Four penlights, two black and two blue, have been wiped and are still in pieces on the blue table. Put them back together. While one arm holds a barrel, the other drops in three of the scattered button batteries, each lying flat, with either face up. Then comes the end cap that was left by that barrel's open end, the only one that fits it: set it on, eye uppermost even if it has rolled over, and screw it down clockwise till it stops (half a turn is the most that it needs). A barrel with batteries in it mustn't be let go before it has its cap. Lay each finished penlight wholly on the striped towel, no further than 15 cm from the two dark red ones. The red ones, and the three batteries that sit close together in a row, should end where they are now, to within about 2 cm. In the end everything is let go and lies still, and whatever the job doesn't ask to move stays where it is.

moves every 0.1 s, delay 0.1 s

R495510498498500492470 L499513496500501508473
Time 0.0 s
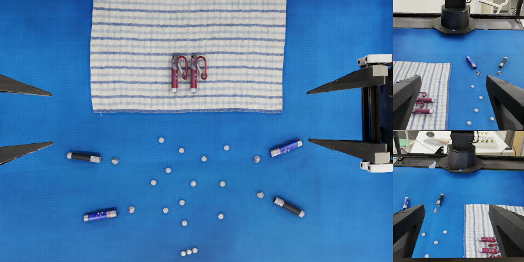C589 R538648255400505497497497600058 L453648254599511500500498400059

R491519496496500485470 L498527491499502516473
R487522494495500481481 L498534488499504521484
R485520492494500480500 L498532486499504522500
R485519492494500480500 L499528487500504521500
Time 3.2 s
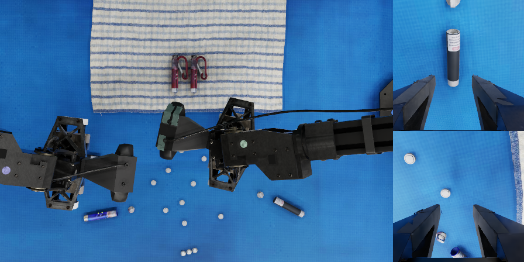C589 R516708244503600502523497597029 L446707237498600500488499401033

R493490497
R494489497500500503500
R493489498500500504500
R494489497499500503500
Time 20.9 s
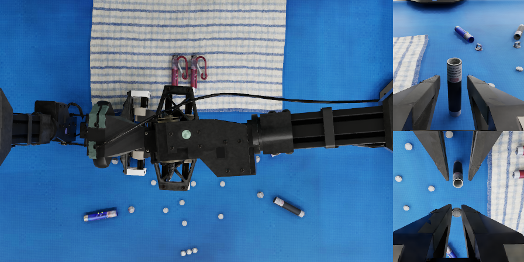C589 R494685247501600501505499600007 L497703248600501494494500400024

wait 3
L502500500
L504500499
L504499499
L503499499
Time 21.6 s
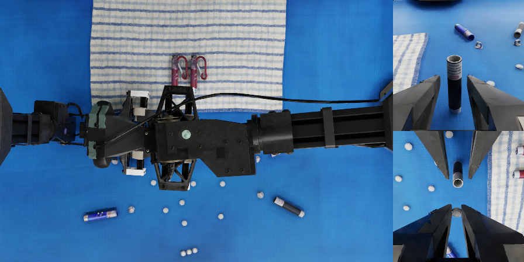C589 R494685247501600501505499600007 L497704248600502494494500400024

L503498499500500499477
L503498499500500499477
L503498498500500499489
L503497499500500498491
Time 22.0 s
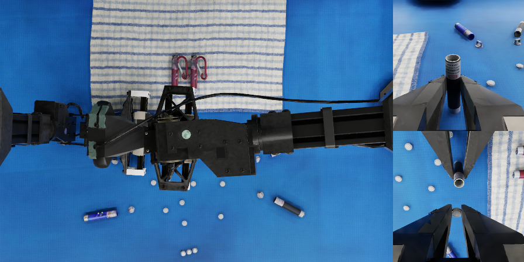C589 R494685247502600501505499600007 L497704248600502494494500400010

L502499498500500499491
L501499498500500499491
L501493499
L500486498
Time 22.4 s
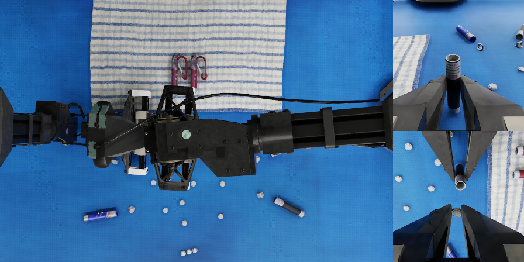C589 R494685247502600501505498600007 L498704248600501494494500400010

L500480498
L499476498
L498483498
L498490499
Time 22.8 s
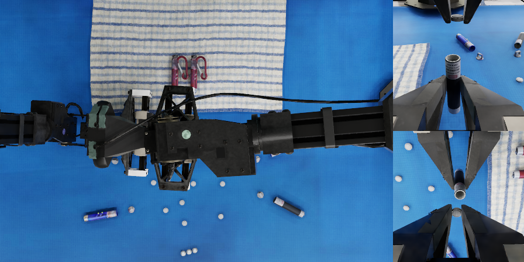C589 R494685247502600501505498600007 L498699248600501494494500400010

L498495499
L499495499
L498497500
L498495500
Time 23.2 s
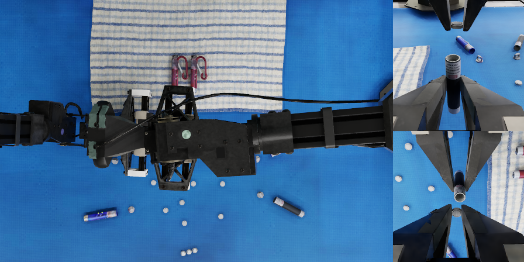C589 R494685247502600501505498600007 L498698248600501494494500400010

L499496500
L500497499
hold
hold
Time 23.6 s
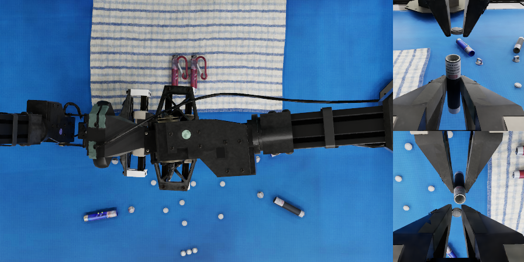C589 R494685247502600501505498600007 L498697248600501494494500400010

hold
R500504501
R501507500
R501509501
R502510502
R502510501
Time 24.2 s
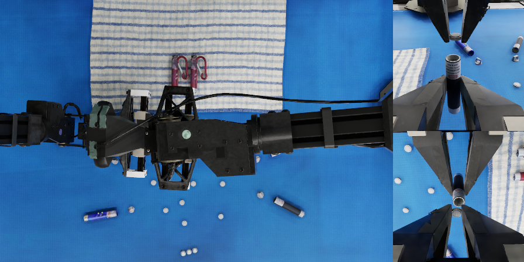C589 R494687247501600501505499600007 L498697248600501494494500400010

R502510502
R501509503
R502506502
R502504502
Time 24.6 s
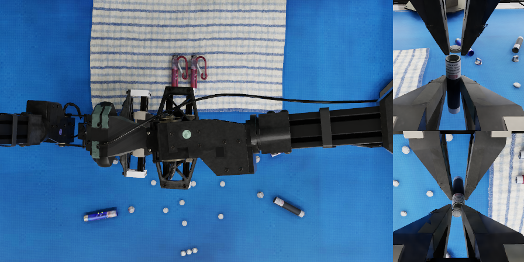C589 R494689247501600501505499600007 L498697248600501494494501400010

R502503503
R501502503
R501503503
R501502502
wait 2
